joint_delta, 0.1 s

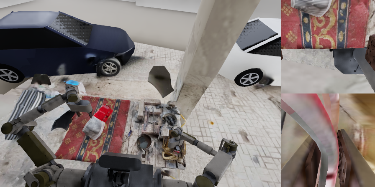R joints -30 44 -89 -101 -79 20, 390 -392 23, -26 0 -97, -41 91 11, 14. L joints -30 38 -106 -114 107 -56, 414 369 488, 2 0 -100, -2 -100 0, 84. Camera -85 -65 1345, 67 3 -74, 9 -100 3

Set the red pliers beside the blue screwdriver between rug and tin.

R500500500500500500491
